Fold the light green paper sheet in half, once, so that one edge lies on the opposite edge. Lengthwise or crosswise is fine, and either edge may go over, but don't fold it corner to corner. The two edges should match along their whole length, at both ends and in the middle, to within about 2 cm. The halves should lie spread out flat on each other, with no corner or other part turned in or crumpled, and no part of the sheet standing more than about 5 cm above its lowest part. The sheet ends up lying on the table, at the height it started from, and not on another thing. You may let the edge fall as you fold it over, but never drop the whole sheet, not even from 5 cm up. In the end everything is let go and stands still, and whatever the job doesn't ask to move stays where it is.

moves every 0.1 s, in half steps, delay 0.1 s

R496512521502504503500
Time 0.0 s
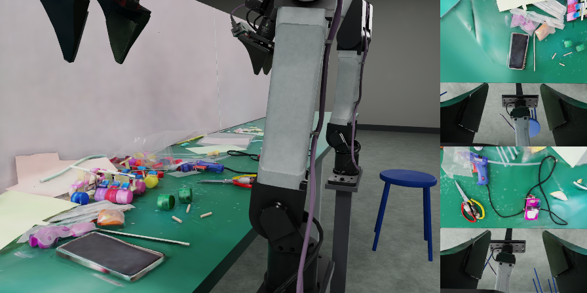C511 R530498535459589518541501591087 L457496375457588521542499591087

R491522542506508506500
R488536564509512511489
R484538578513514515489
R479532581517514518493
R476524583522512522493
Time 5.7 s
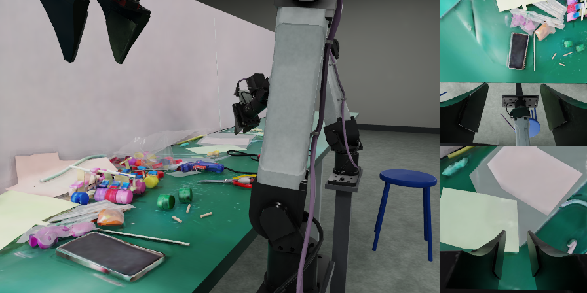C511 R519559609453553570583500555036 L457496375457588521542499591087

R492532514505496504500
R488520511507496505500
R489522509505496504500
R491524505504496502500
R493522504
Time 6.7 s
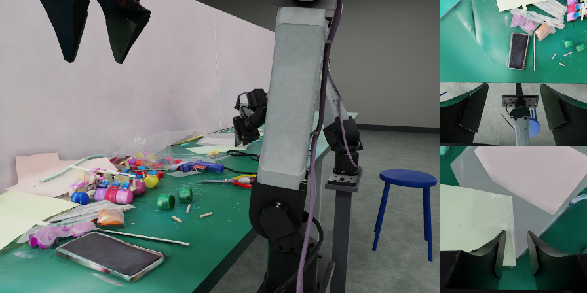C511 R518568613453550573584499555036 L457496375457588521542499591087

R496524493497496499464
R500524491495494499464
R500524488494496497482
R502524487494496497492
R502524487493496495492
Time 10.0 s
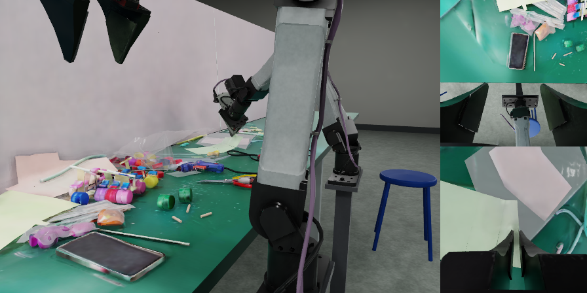C511 R509555608471556577573462556008 L457496375457588521542499591087

R436382481538504453492
R446416482534506451492
R453448483532508447492
R459466480530508444492
R456464479531508445492
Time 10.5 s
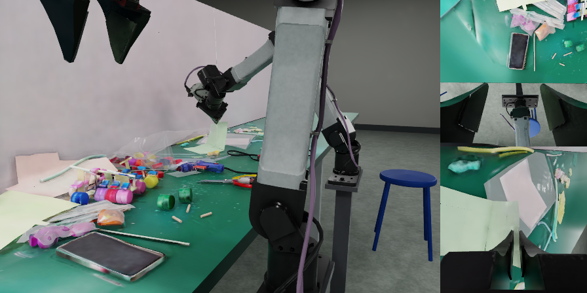C511 R494544603482548586556434550008 L457496375457588521542499591087

R454460480535508448492
R455458482537508451492
R460462482537508451492
R461462483535506452492
R460460486537506456492
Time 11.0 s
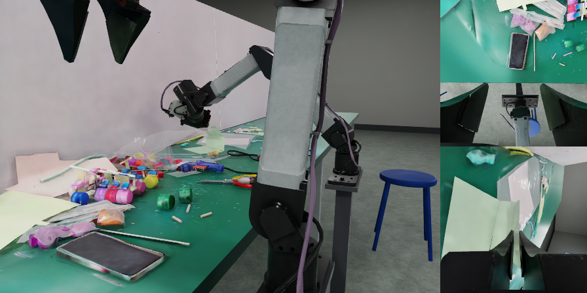C511 R484550598496540591528413540008 L457496375457588521542499591087

R458458487538506458492
R459456489539506459492
R461456488538506462492
R468452488535506469492
R471448489531506478492
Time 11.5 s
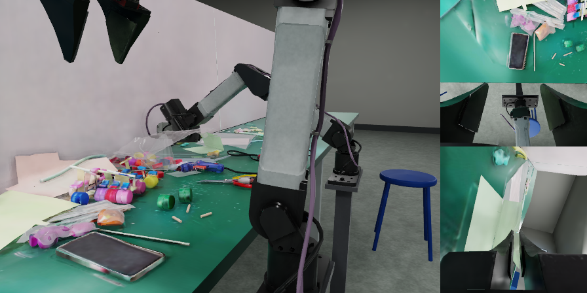C511 R478557596504526596495404527008 L457496375457588521542499591087

R473438490526506492524
R474430492520506503524
R476420486516506512519
R477418481513506518500
R488408470504508532500
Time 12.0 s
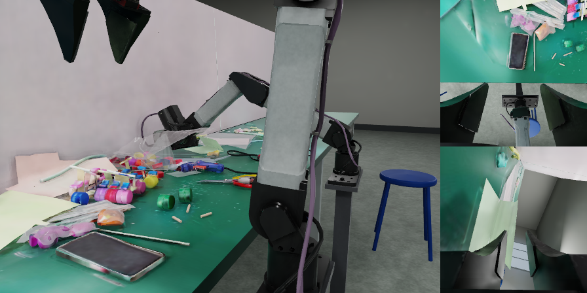C511 R475556595507518598484403519031 L457496375457588521542499591087

R497392463497508543500
R517370458490510556500
R513360467496508553500
R522346467495506560500
R533370461491504561500
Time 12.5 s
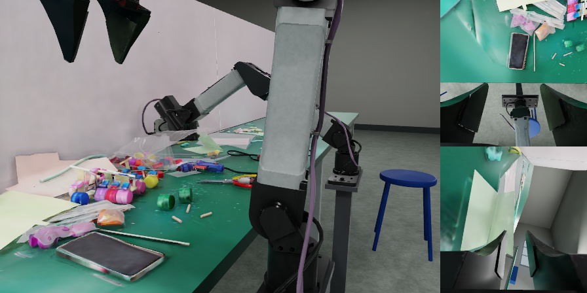C511 R477549591507525597501403525031 L457496375457588521542499591087

R545394454484504557500
R543408459483504558500
R539414464484504557500
R526442474489502545500
R514464480495502532500
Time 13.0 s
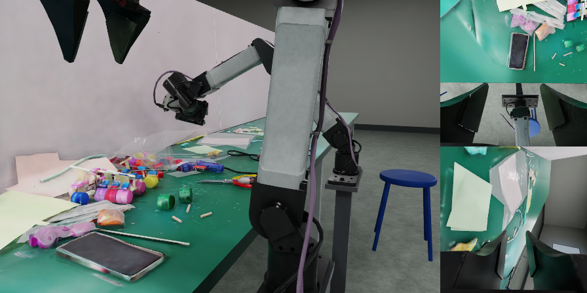C511 R484539585501536593528410534031 L457496375457588521542499591087

R505478488499502523500
R501476493501502518500
R496468498504502519500
R495466499506502519500
R495470499505502518500
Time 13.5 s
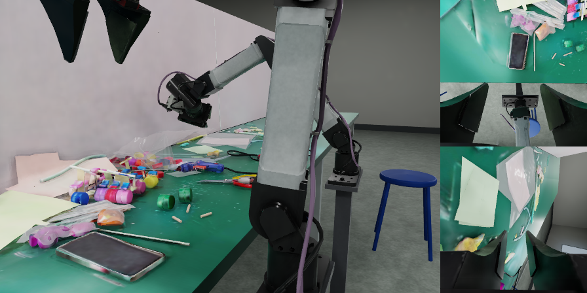C511 R486543583500539592532413537031 L457496375457588521542499591087

R493472499507502517500
R491462500508502518500
R491460500507502517500
R491458500507502517500
R491458500507502517500
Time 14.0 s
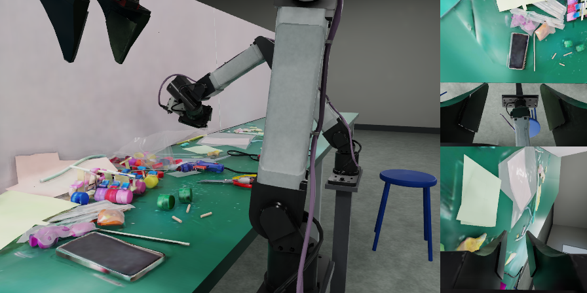C511 R487544583500540592532413537031 L457496375457588521542499591087

R491458500507502517500
R491458500507502517500
R491458500507502517500
R493458499507502517500
R494460501506502515500
R496462500504500511500
R497462499506500510500
R497462499505500509500
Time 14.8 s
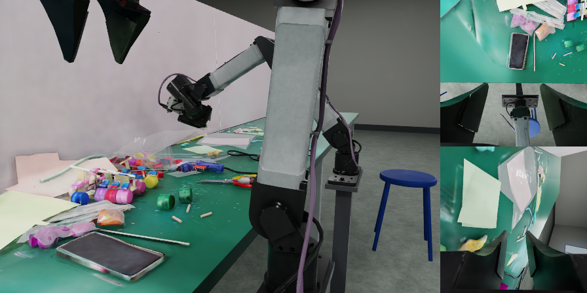C511 R486544583499539592535414537031 L457496375457588521542499591087

R497462499505500509500
R497462499505500509500
R497462499505500509500
R499462498505500509500
R499462498505500509500
R499462498504500507500
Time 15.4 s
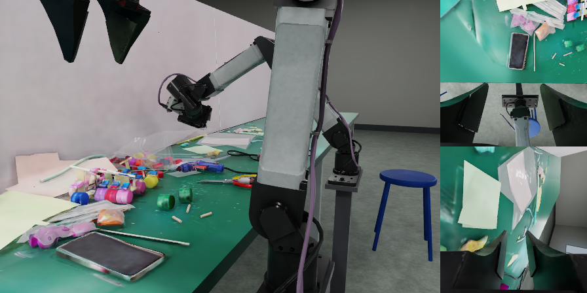C511 R486544583499538592535414536031 L457496375457588521542499591087

R499460498504500507500
R499460498504500507500
R499460498504500507500
R499460498505500509500
R499462498504500507500
R499466498504500507500
R499474498
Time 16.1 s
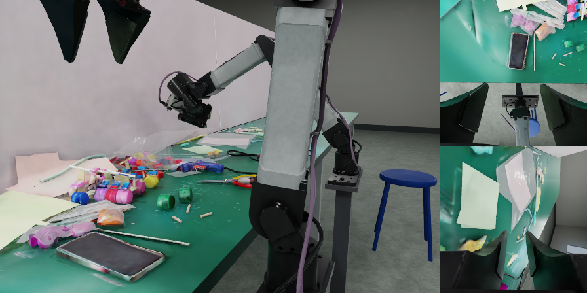C511 R486542583498538593536414536031 L457496375457588521542499591087

R499480498
R500480500
R500480500
R500480500
R499480498
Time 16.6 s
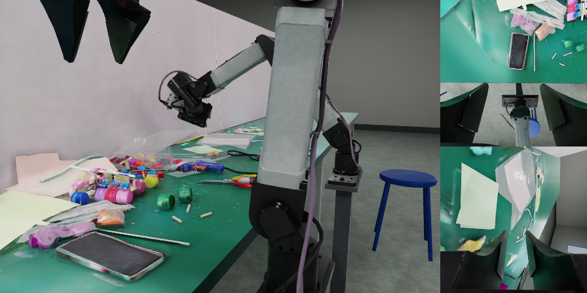C511 R486542583498538593537414536031 L457496375457588521542499591087

done
